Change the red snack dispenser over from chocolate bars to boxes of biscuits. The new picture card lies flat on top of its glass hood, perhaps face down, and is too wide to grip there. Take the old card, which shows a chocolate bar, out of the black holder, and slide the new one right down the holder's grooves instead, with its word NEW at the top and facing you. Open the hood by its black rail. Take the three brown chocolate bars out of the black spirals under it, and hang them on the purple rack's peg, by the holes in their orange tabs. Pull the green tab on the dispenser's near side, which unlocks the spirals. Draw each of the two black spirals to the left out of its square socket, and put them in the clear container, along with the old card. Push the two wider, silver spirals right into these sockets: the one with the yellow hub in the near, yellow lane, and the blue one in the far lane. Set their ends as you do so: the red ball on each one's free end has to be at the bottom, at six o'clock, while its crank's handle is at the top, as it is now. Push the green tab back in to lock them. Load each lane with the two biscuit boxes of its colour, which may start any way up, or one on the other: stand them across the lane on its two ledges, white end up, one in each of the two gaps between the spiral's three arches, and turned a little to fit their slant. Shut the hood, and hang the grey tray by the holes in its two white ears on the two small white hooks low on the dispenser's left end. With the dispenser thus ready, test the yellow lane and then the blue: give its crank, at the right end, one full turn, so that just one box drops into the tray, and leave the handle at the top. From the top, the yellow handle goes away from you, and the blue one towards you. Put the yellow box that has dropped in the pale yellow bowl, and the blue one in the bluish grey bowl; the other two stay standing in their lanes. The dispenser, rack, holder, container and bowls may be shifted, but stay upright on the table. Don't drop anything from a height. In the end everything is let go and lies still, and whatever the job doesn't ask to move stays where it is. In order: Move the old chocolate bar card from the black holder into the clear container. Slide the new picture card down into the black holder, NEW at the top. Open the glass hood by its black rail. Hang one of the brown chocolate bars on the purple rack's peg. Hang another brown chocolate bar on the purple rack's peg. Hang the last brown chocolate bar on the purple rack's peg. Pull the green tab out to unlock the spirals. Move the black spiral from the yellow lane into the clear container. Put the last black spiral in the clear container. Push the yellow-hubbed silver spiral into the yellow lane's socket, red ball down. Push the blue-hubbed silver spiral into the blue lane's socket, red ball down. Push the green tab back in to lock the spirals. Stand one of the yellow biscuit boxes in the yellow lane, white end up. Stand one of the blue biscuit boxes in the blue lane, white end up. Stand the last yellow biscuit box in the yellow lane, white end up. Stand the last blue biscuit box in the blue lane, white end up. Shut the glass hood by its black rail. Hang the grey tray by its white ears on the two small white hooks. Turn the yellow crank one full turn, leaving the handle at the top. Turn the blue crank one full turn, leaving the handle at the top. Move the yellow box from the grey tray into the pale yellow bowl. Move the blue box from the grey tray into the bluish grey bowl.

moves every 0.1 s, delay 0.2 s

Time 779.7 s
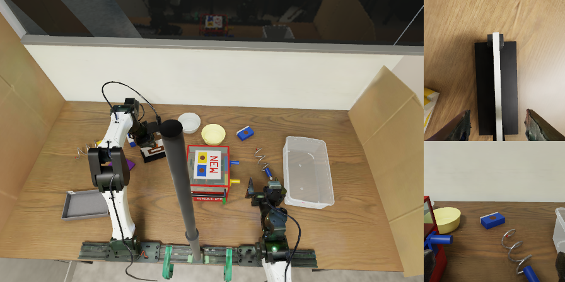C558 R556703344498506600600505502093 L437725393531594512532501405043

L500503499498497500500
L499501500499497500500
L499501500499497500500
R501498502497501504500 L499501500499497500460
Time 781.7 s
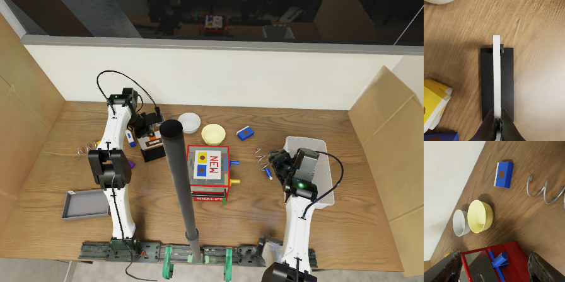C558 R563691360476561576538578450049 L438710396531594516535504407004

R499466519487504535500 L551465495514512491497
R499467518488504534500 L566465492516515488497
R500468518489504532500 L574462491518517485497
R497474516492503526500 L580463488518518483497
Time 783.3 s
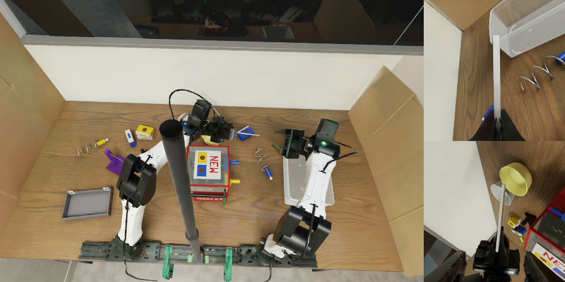C558 R561681371445556562484566426045 L535696388590540515485561422004

R500496501 L532474499509508491497
R500497501 L518478500506505494497
L509482502504502496497
L503483503503501497497
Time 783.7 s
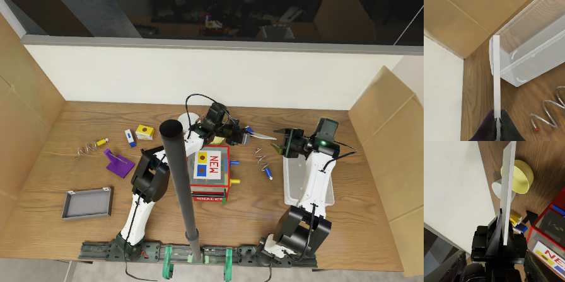C558 R561680371444555562484566427045 L547694386595532507483568429004

L502483504503500497497
L502484504504500497497
L502484504503500497497
L502487503503500498497
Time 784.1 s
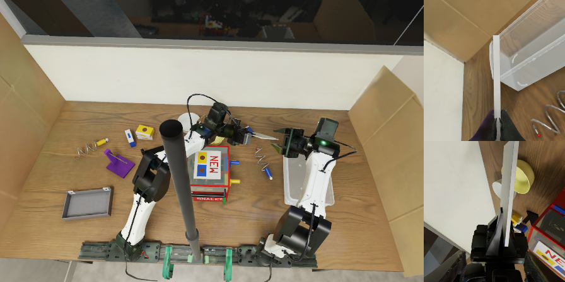C558 R560680371444555562484566427045 L548693386595531507483568429004

L501491502
L500497501
hold
hold
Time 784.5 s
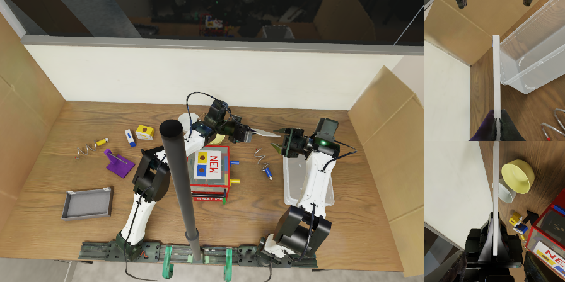C558 R560680372444555562484566427045 L548689387595529508484570431004

R497503504
R494507507
R491512509
R490518508496501502500
R494522503494502502500
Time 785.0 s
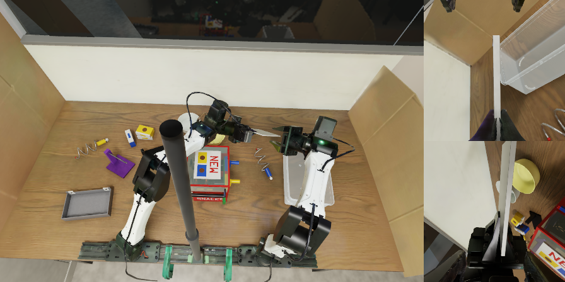C558 R559678375444552564486571431045 L548689387595529508484570431004

R496524502493502502500
R497523503494502501500
R496522504494502501500
R497522501494502501500
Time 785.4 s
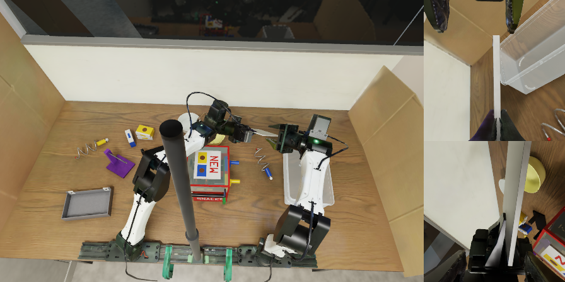C558 R556680378443551564485570431045 L548689387595529508484570431004

R498521500494502501500
R498521501494502501500
R497521502494502501500
R497522502494502501500
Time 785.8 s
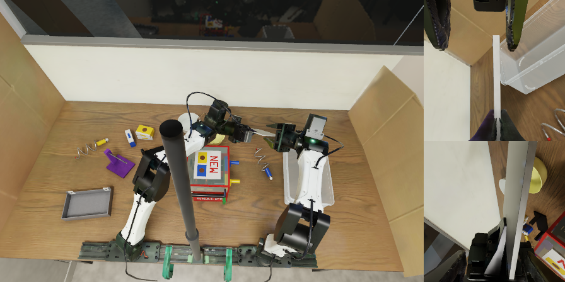C558 R554682379443551564485570430045 L548689387595529508484570431004

R498521500494502500500
R500519498494502500500
R502517497495502500500
R502517497495502500500
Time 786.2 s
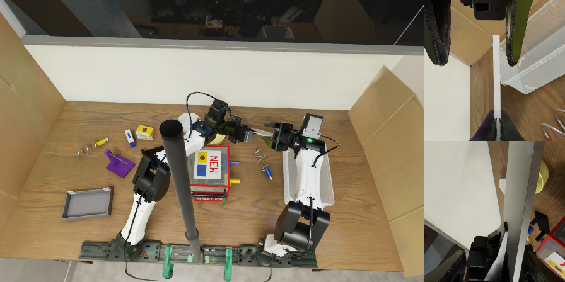C558 R553683380442551564484569430045 L548689387595529508484570431004

R502517497495501500500
R502516496495501500500
R502513497496501500500
R502508498
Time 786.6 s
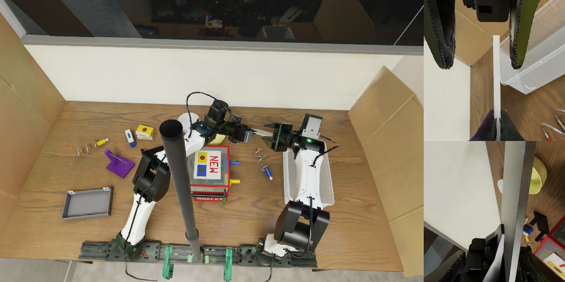C558 R553685380442552563484568429045 L548689387595529508484570431004

R502505498
R501502499
R501502499
hold
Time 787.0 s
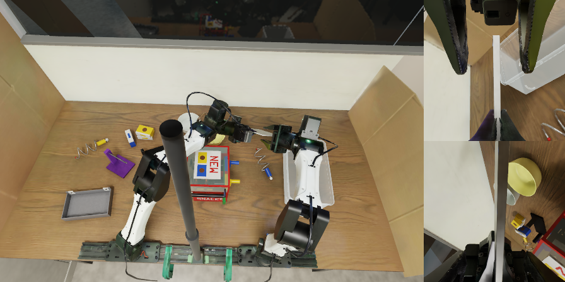C558 R553687380443554562483566427045 L548689387595529508484570431004

hold
R500500500500500500460
R500500500500500500460
R500500500500500500479
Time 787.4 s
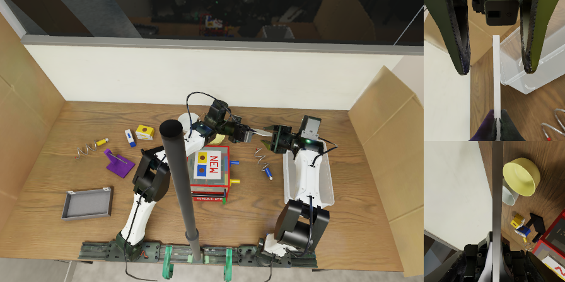C558 R553687379443554562483566427021 L548689387595529508484570431004

R500500500500500500495
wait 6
L500500501500500500527
L500500500500500500527
L500500500500500500516
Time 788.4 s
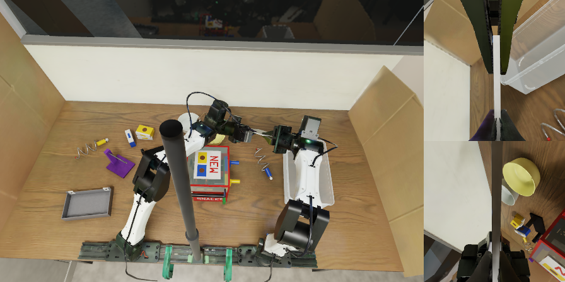C558 R553687379443554562483566427005 L548689387596529508485571431021

R500498500 L500502500
R499498500 L500502500
R499498500 L500502500
R500498500 L493500499
R500498500 L486498498
R499498500 L477496496
R499498500 L467492494
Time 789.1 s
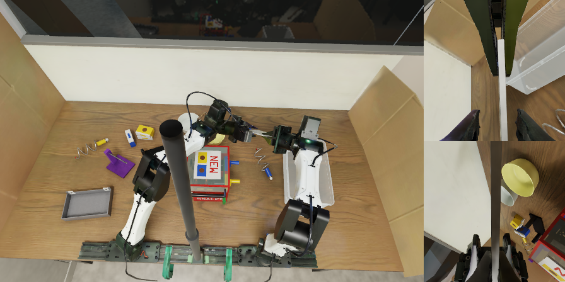C558 R553688379443554562483566427005 L548689387596529508484571431029

L465482493
R500498500 L467473490502502497500
R507500497502502497496 L479473488503502497500
R514503494502504495496 L488482487502503498500
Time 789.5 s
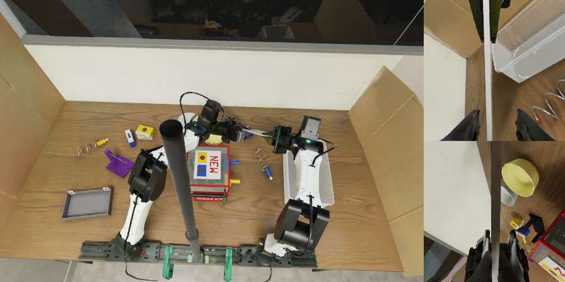C558 R553688379443554562483566427005 L539691389595530509484569429029

R528504488503508491496 L494489488
R540500484506512486496 L494492490
R552493480508515481496 L494491491
R559489477508517478496 L494491491
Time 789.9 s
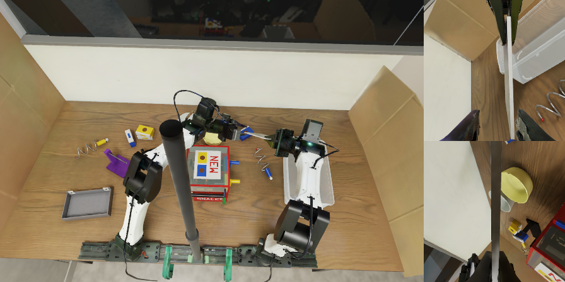C558 R560691376450558565481565427005 L538688388595529508484570430029

R559494477507517477496 L495490493
R555502478505516478496 L496491496
R549515480504514480496 L498495498
R547525481503513481496
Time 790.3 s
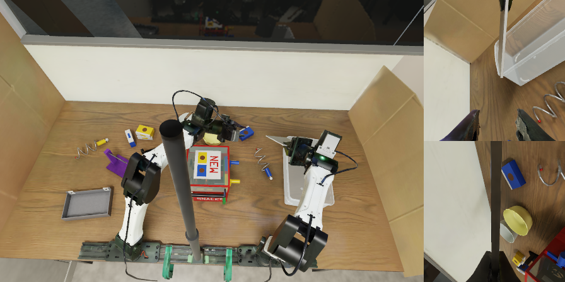C558 R578690369475560576481574435005 L537686386596528507484570431029

R541535482502512484496 L500503501
R536541483501511485496 L500502501
R531546485501510487496 L500502501
R528549486500509488496
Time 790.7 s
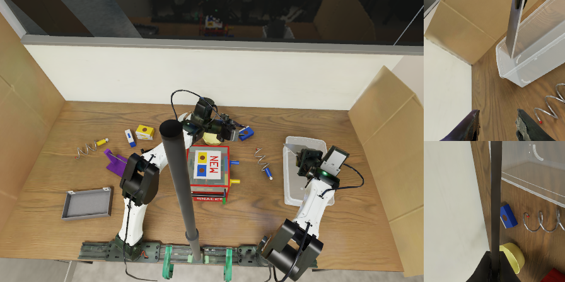C558 R592701364495560580485579440005 L536685385596528507484571431029

R523548492500507491496 L500502501
R520549498499506493496
R515549507497504496496
R511547512496504498496
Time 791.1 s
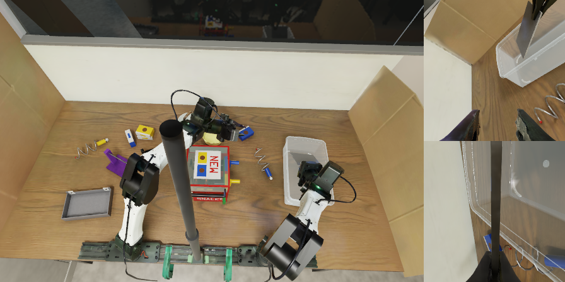C558 R599717362507557582489582444004 L536685385596528507484571431029

R507539516497503498496
R504533516498502499496
R502527513
R502522510498503501496
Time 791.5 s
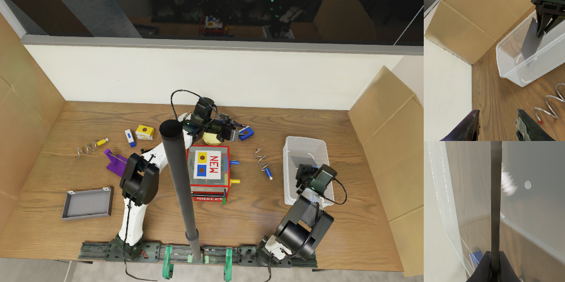C558 R602730367510558581491582443004 L536685385596528507484571431029

R501513506
R501506503
R502501502
R502501502
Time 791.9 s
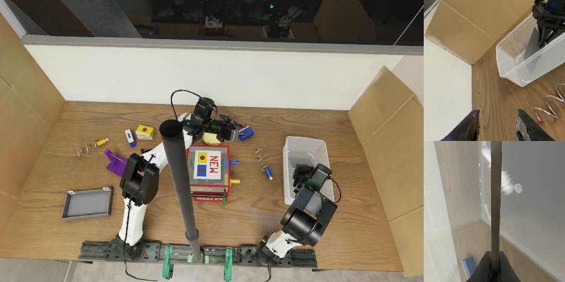C558 R602735369509559580489581442004 L536685385596528507484571431029

R502501502
R502501502
R502501501
hold
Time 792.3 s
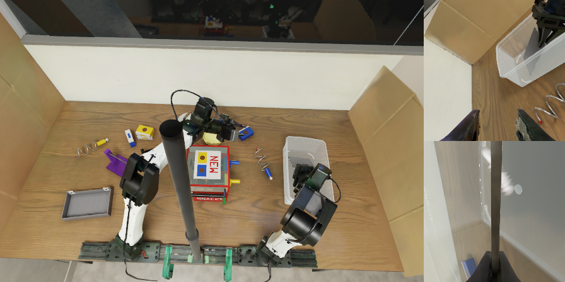C558 R602735369510559580489581442004 L536685385596528507484571431029

hold
hold
R501501500500500499521 L493502498498497500500
R501501500500500499521 L486503496496495500500
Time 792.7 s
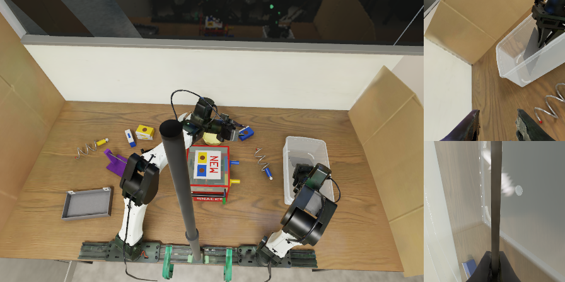C558 R602735369511559580489581442007 L536686385596528507484570431029

R500493495500500500514 L473501492493491501500
R498484490 L465490489492488500500
R498472484 L458482487492485498500
R499459482504499497500 L456483486491483498500
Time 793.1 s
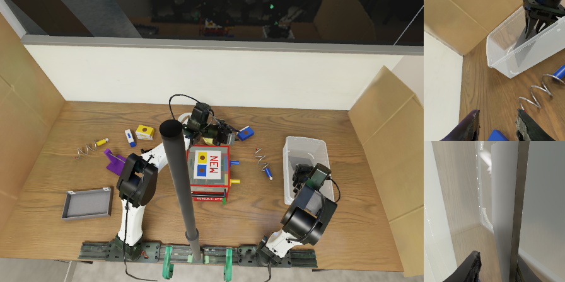C558 R602737368510562578487578439024 L529693383594533510486564424029

R499459482504497496500 L450490484487481499500
R495463485504495496500 L445496484485479500500
R488465492505490494500 L437498482483477500500
R483462498506485492500 L431499480482475500500
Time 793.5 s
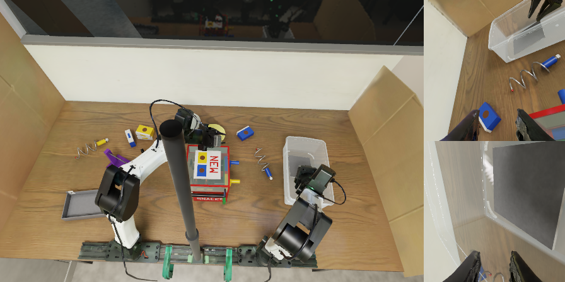C558 R601727362511562577486578439024 L512691378591536523500555416029

R472454500507478488500 L428500479481473500500
R464444503509472484500 L427501479481473500500
R453434505512463479500 L427502479481473500500
R443431505513457476500 L428504479482474501500
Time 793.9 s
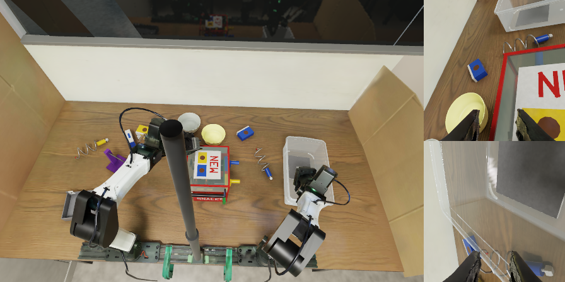C558 R592718359501562578504578438024 L483693369579547540526533409029

R437436504514452474506 L429504479483474501500
R434440502515450473506 L429505479484475501500
R434449501515449472505 L430505479484476501500
R433454499516449473500 L431505479485477502500
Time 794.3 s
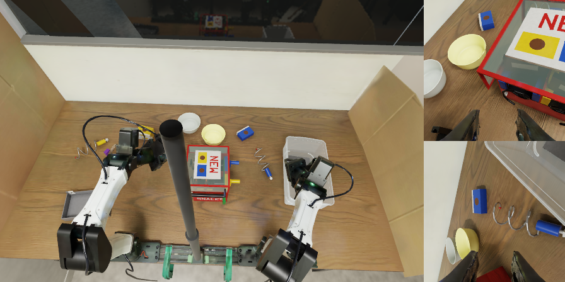C558 R576704360480561577540576450029 L460696362566559548549514414029

R434461498516450473500 L440500485490482503500
R435468497516450474500 L447493491495485505500
R436477497515451475500 L461489496499491505500
R438484497514452476500 L470492499499494505500
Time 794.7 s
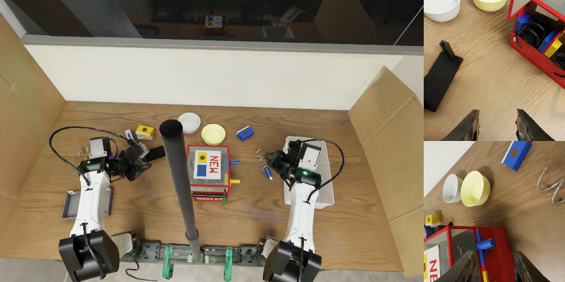C558 R554694361458563565575564486031 L438700353552570548571496430029

R441488497514453476505 L483493502501498504500
R443491498514454476505 L491492505503500504500
R443494498514454476505 L496491505504501503500
R443497498513454477500 L497491505503501502500
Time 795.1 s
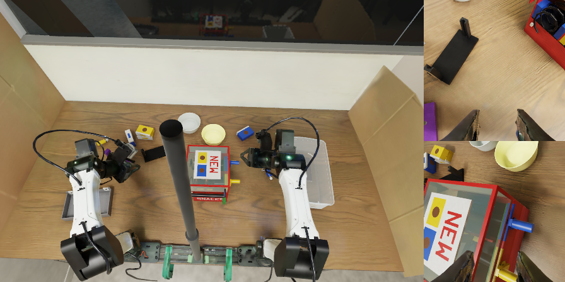C558 R529692361444573540582542538036 L431700352548573549575495434029

R446499498513455478500 L497491505503500502500
R449500499512457479500 L497491506503500502500
R454499499512460481500 L498493505
R457499501511463483500 L499496503
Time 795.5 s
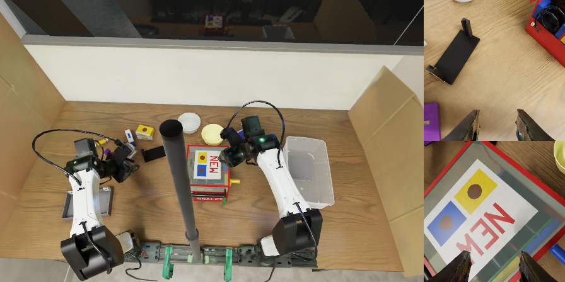C558 R511693360448583519565524572038 L431699352547573550575497434029

R463498501510467486500 L499498502
R466498502509470487500
R470497501508473489500
R471497501507475491500
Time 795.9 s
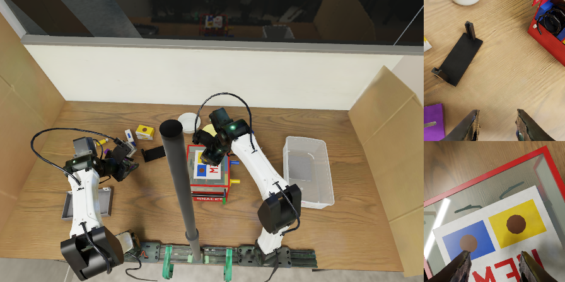C558 R494695360461592506534509594038 L430698353547573551575498434029

R475497501506478492500
R477498501505480493500
R483503501504484495500
R488509500503488497500
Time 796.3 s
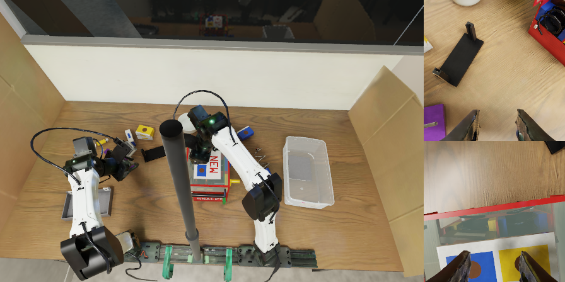C558 R486695360469595502515503599038 L430698353546573551575498434029

R495514499502493499500
R498517499500496500500
R502513496499497500500
R502501495
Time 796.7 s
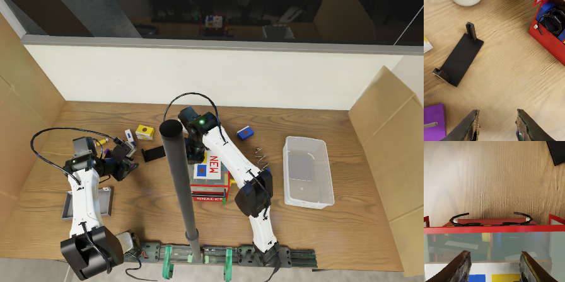C558 R482701362473596502507500600038 L430698353546573551575498434029

R501494495
R501492495
R501492495
R501492495
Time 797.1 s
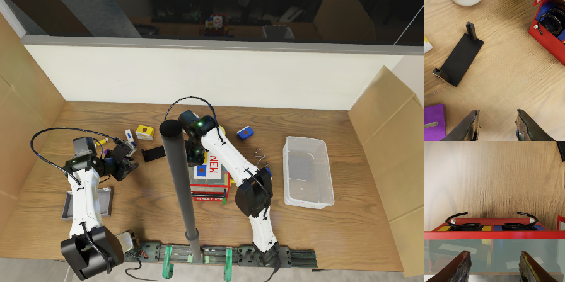C558 R483703361474597501506501600038 L430698353546573551575498434029

R500491496
R500491497
R499494497
R499498498
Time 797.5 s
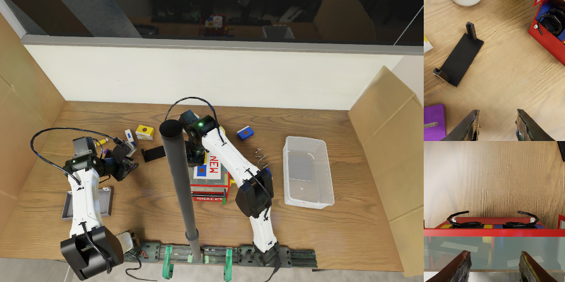C558 R483702361473596502505499600038 L430698353546573551575499434029

hold
hold
hold
hold
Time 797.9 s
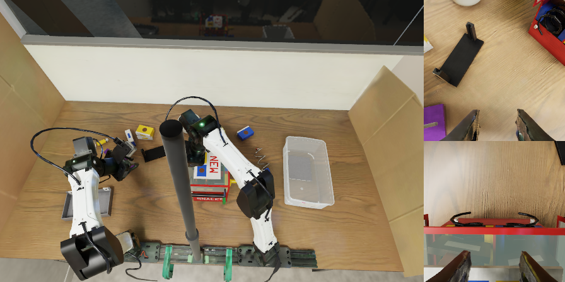C558 R483701360472596501505500600038 L430698353546573551575499434029

hold
R501503501
R501506500
R501507500
R502506499
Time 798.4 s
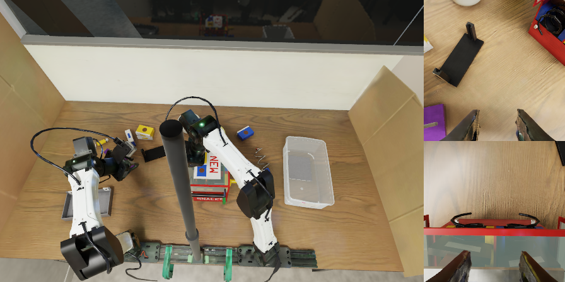C558 R482702360472596501505500600038 L430698353546573551575499434029

R502504499
R502503499
R502503499
R502503499
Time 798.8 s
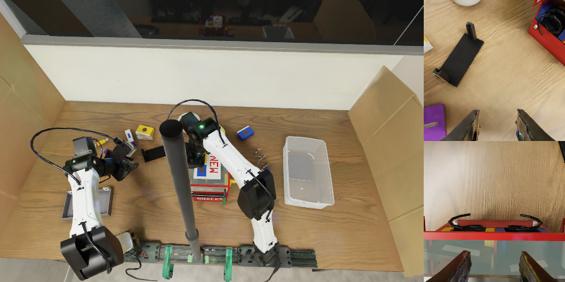C558 R483704360471596502505500600038 L430698353546573551575499434029

R502503499
R502503499
R501503499
R501503500
R501503500
R501503500
R501503500
R501503500
R501503500
R501503500
R501503500
R504502500
R506502500
R509502500
R511501501
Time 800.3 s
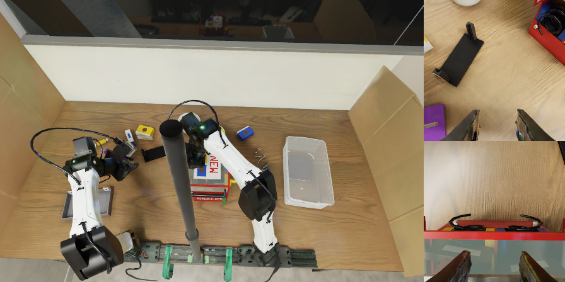C558 R483704359470596501504500600038 L430698353546573551575499434029

R513501502
R515501503
R518501504
R519501505
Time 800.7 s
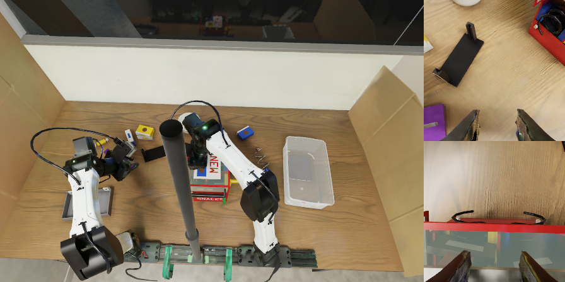C558 R485704359470595500503501600038 L430698353546573551575499434029

R520501505501502497500
R520501505501502497500
R520501505501502497500
R521501505501502498500
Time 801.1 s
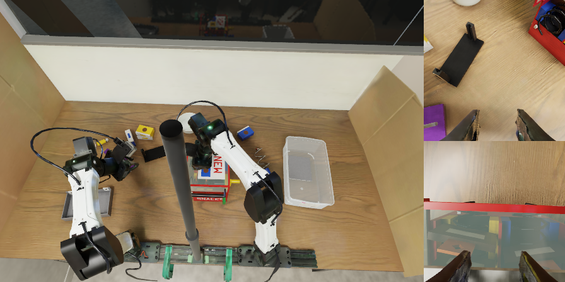C558 R489704358469595500502501600038 L430698353546573551575499434029

R521501505502502497500
R521501505502502497500
R516501505502501497500
R516501506502502497500
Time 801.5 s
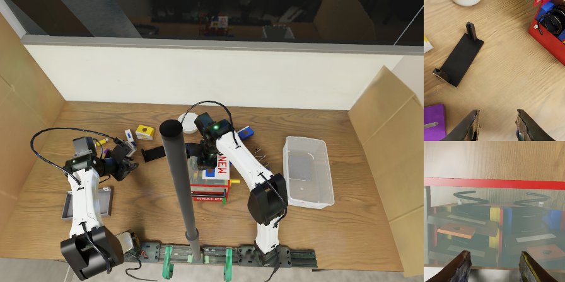C558 R494704358469595499503501600038 L430698353546573551575499434029

R515501506502502497500
R516501506501502497500
R517501506501502497500
R517501506502502497500
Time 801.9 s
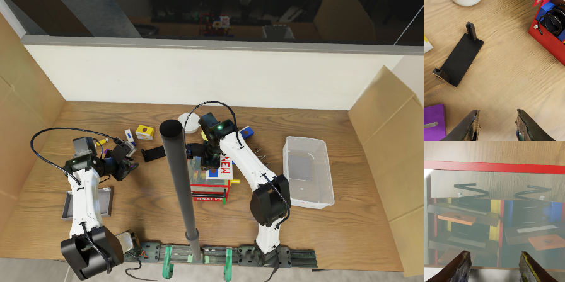C558 R496704358469595499502501600038 L430698353546573551575499434029

R517501505502502497500
R514501505502502496500
R511501505501502496500
R509501505501502497500
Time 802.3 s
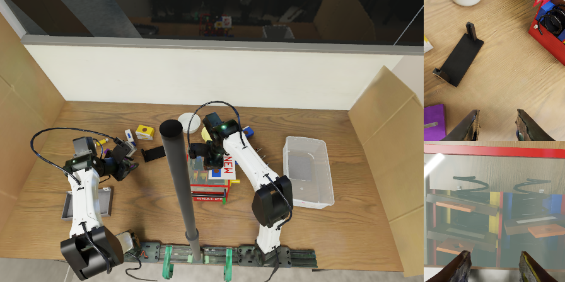C558 R499704358468595500502501600038 L430698353546573551575499434029

R509500505501503497500
R509500505501503497500
R509500505501503497500
R508500505501503497500
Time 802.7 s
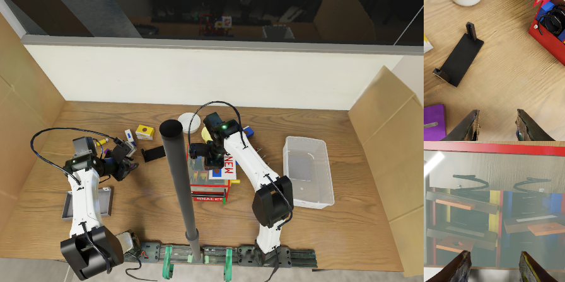C558 R499704358468595500502501600038 L430698353546573551575499434029

R505501504501502497500
R504500503501501498500
R503500503
R503500503
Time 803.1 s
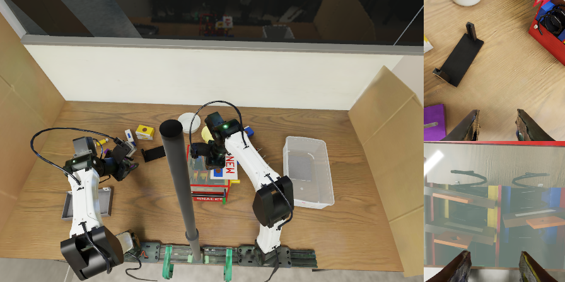C558 R500704359469595500503501600038 L430698353546573551575499434029

R503500503
R502500503
hold
hold
R497500501
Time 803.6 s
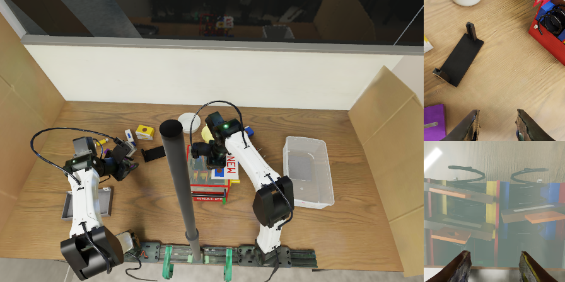C558 R502704359471596501504500600038 L430698353546573551575499434029

R497500501
R497500501
R497500501
R497500500
R497500500
R497500499
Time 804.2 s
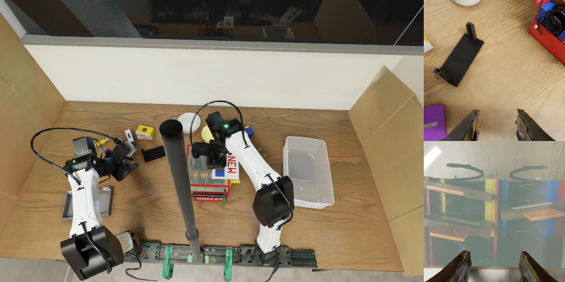C558 R502704360472596501504500600038 L430698353546573551575499434029

R495495500
R492490500
R492477500
R493466498
R493464499504499505500
R495469499506498506500
